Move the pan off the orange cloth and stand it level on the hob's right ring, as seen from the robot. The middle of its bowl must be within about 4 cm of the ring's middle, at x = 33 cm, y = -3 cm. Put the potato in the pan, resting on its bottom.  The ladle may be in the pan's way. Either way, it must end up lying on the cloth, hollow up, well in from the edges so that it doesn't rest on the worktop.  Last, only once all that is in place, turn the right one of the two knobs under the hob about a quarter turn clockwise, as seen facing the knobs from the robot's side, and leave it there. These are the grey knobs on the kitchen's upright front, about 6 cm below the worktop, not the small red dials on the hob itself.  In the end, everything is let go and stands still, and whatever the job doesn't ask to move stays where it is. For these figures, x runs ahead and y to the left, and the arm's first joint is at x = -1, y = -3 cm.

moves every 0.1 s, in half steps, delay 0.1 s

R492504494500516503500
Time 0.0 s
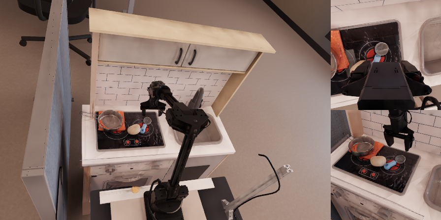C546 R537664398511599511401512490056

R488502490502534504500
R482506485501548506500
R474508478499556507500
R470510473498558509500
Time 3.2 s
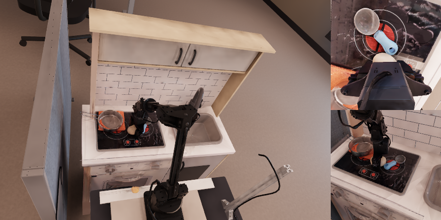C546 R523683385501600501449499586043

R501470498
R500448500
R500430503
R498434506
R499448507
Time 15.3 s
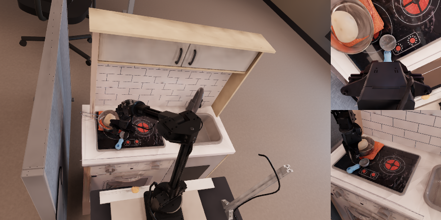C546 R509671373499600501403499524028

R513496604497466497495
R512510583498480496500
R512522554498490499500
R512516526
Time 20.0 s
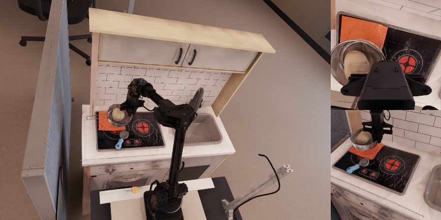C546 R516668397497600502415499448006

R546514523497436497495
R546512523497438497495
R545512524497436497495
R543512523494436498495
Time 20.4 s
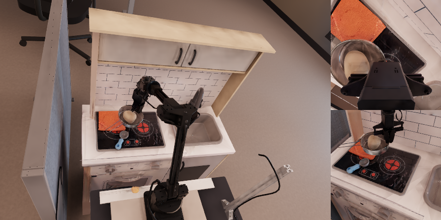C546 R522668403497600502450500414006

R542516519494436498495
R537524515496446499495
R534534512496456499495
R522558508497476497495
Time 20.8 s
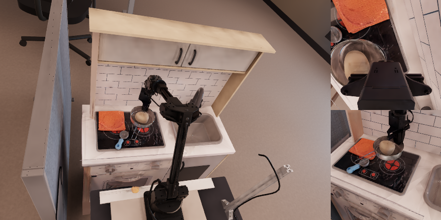C546 R528670407497600500492500400006

R513578503498494499495
R505574497
R505560491493498499495
R506536492496500499517
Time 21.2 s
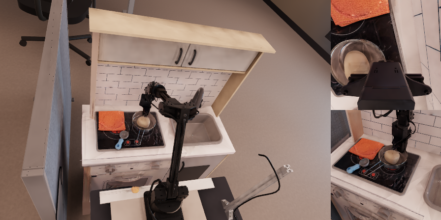C546 R530680409497600501497501400006

R505520494496500499517
R505514494496500499513
R504512495
R505512494
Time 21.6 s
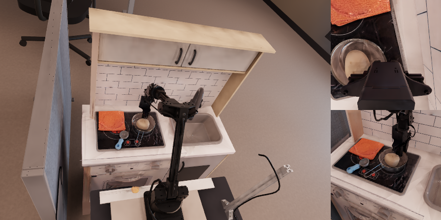C546 R530682409497600500498500400021

R505512494
R505510494
R503506497
R500504497
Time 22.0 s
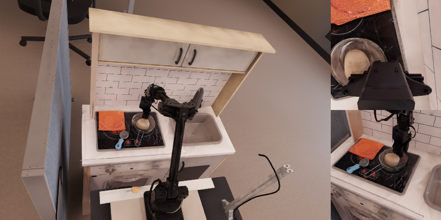C546 R530682409497600500497500400021

R501504498
hold
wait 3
R501478498
R498454499
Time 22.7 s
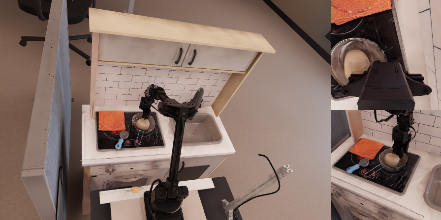C546 R530683409498600499497499400021

R500432497
R497416500
R488436490507522501500
R481462476506544499500
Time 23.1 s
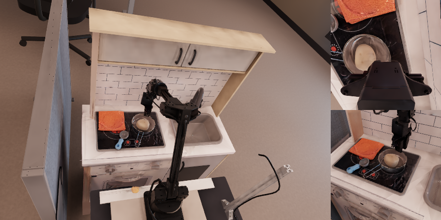C546 R531673407498600497494496400021

R472482461503554500505
R467492455503558500505
R460492454504558501505
R460492454504558501500
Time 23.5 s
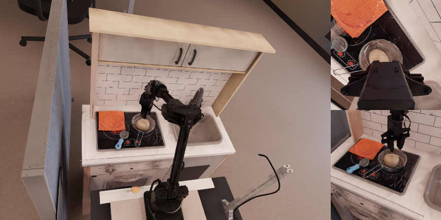C546 R529671400498600497453497412026

R460492451503558500505
R460492451503558500500
R460494451504556501505
R461494453504556501500
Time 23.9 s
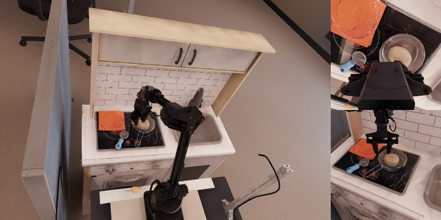C546 R524671390499600498419498442031

R461494450504558501500
R460494451504558501500
R461494450504556501500
R460494451504556501500
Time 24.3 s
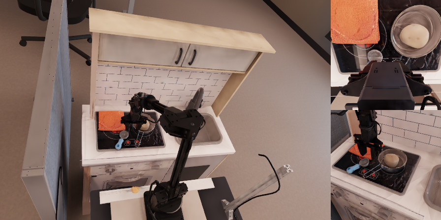C546 R519672379500600498401500484033

R464498455504556501500
R466500459503554503500
R473512470502532501500
R478522479502510501500
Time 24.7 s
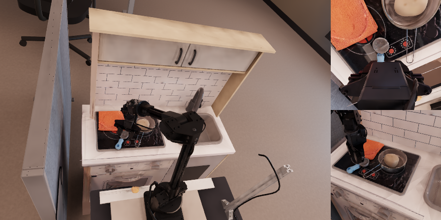C546 R514673371501600499403501525033

R486516489
R491504492
R494500498
R494500498
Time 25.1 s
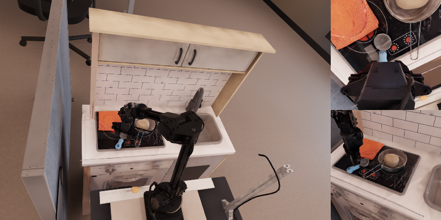C546 R512674369500600500404500527033

R494500498
R493500499
R494500498
hold
hold
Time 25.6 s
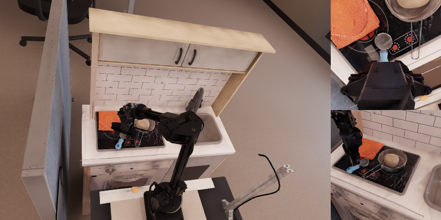C546 R512674369500600500404500527033

hold
hold
R500516500
R501532498
R504542495
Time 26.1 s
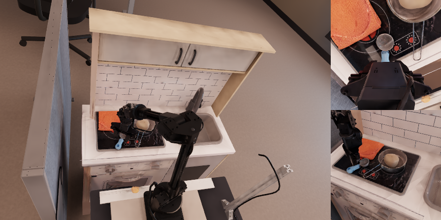C546 R511676369499600502404499527033

R504542495
R503536497
R503532497
R503520497498498499467
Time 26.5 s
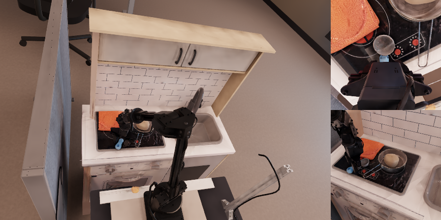C546 R511683369499600501404499527033

R503510497498498499467
R501502498500500500480
R501502498500498500481
R501502498500498500481
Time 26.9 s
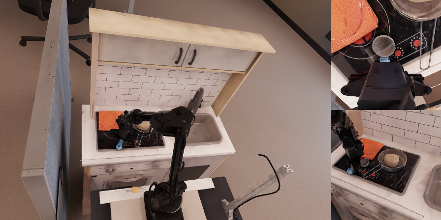C546 R512685369500600501404499527020

R501502498498500499481
R501486498
R502466501
R501458498
R499456502
R497470503
R496484505
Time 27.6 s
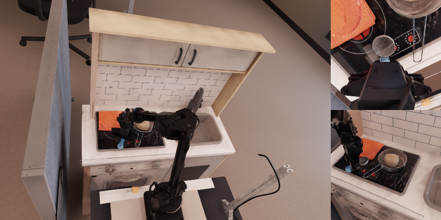C546 R513680367501600499404501527020

R497490503
R499490502
R499492502
R497492503
R499494502
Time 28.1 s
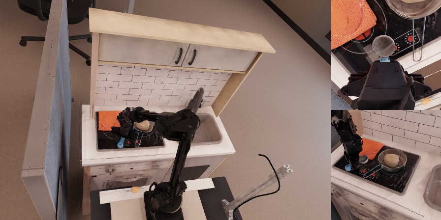C546 R512679368501600499404501527020

hold
hold
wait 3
R490500518502504501490
R483500536500510500490
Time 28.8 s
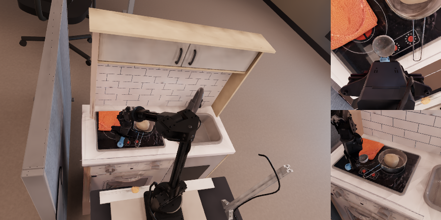C546 R512678369500600500404500527020

R469502563500518500490
R463512576498524499490
R460516586498526499490
R460516586497526497490
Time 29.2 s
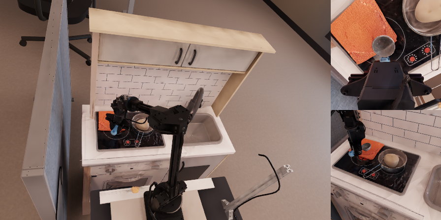C546 R503676381499600502407498537020

R474524569497522497490
R485532550498516499490
R498538524496510499490
R505538509496506499490
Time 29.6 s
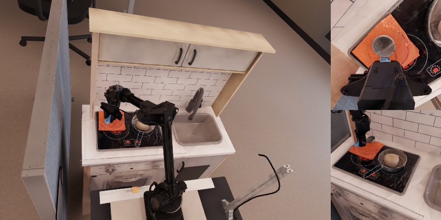C546 R497679392499600502412498547020

R509528502498504499514
R509516502498502499512
R506508505500502500510
R506508505
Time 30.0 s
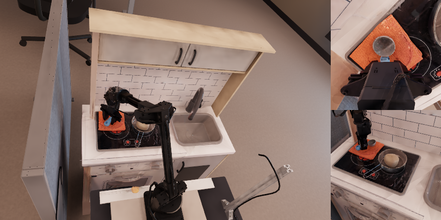C546 R497682392500600501412500548030

R509510502
R507508501
R506506502
R502504501
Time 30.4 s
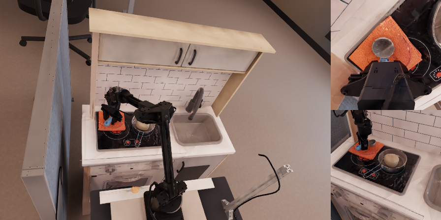C546 R497682393500600501413500548031

R502504501
hold
hold
hold
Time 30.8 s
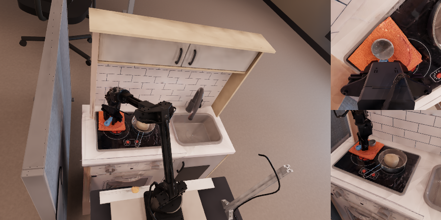C546 R498683393500600501413500549031

hold
R500474500
R500448500
R509438489498496499500
R516428484502492501500
R543452458502480501509
R570476434500468500509
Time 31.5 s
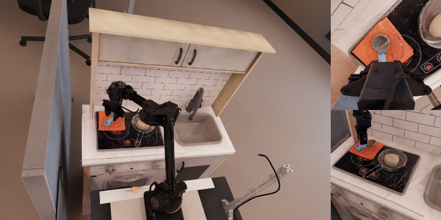C546 R500673390500600500411500545032

R587488416500462500513
R593486413502458501509
R597486411503458503513
R598488410503458503509
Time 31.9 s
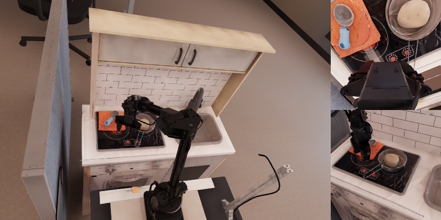C546 R517672374501600498402501517048

R598488410502460501506
R595490410503462503500
R581506427509466502500
R564520441513472503500
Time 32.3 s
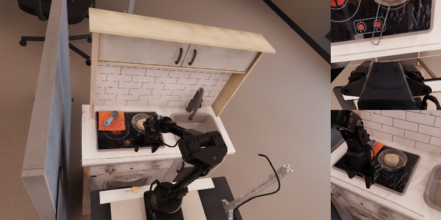C546 R535672357499600499401499486055

R542544462530486504500
R526562478546498510500
R513576485551500511500
R508586484546502510500
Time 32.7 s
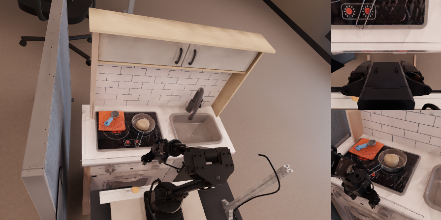C546 R542681353492596528403500475055

R512574482527500486500
R518560484515498460500
R514546486507492444500
R505536497509486442500
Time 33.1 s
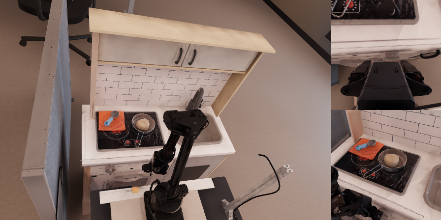C546 R547692353508586551403519484055

R501532506512484442500
R504530508513486441500
R501526508511486449500
R501522506509488458500
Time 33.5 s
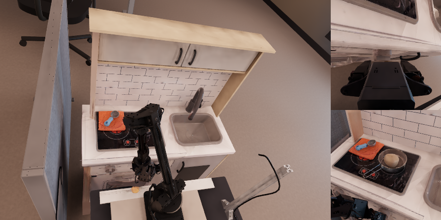C546 R550696355539571559419557485055

R499512502503494477500
R494508501501496493500
R496502499
hold
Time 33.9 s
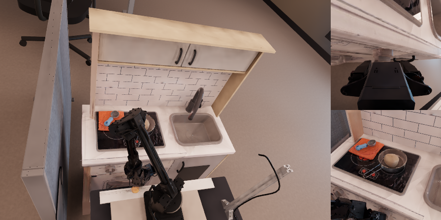C546 R550698355546563562428568484055

R494500501
hold
hold
hold
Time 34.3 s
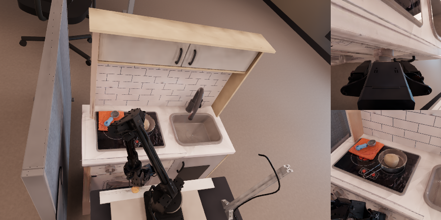C546 R550698355546563562429568484055

hold
hold
R508510509
R515520520
R519524521
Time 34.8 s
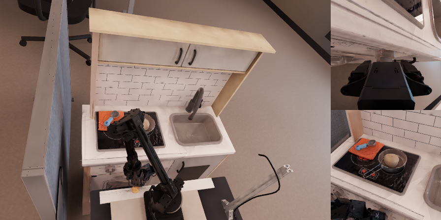C546 R549699357545563564429568482055

R525524520
R517514511497502500460
R512506505498502499460
R504502501500502500460
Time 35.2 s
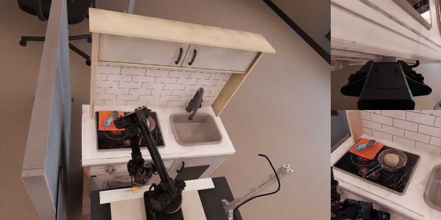C546 R552703360545563563429568482042

R504500501500502500460
R504500501500502500460
R506500499500502500460
R504500501
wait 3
R504500501
hold
hold
R504500501
R503502500497502516490
R501502498493502533490
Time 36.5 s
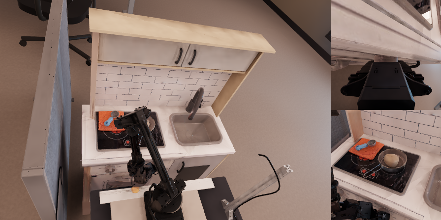C546 R552703360543564563428567482041

R503502500489502545490
R503502500486504548490
R503500500486504551490
R503502500486504551490
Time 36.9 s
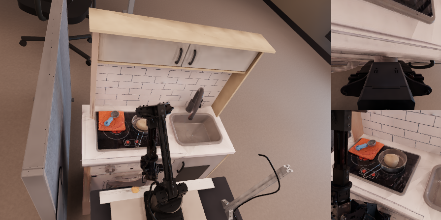C546 R551704360521578558411540478041

R504502498486506551490
R504500501486506551490
R506500499485504550490
R506500502486506548490
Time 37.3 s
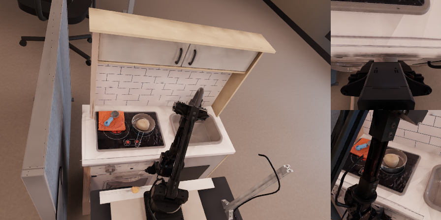C546 R550704359490586551403503476041

R506500502488504549490
R504500501488504549490
R504500501488504549490
R502500501486504548490
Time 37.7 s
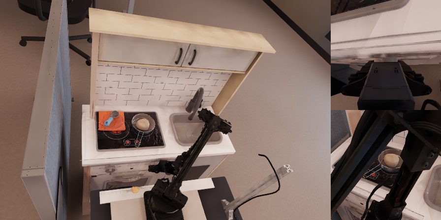C546 R549705359459581543409466477041

R502500501486504548490
R502500501488504549490
R503500503489504545490
R502500501491504539490
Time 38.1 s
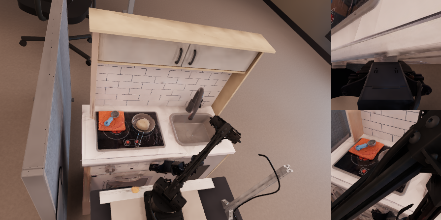C546 R548705359434566536426435481041

R500502503495502522516
R500502503498502506516
R502502504500502500514
hold
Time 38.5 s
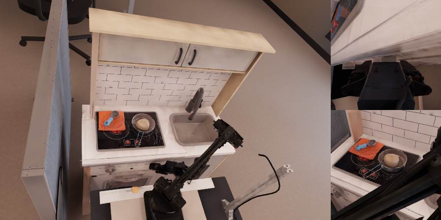C546 R548705359426557535435426484054

hold
hold
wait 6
R515490491490492512500
R530478486482482524500
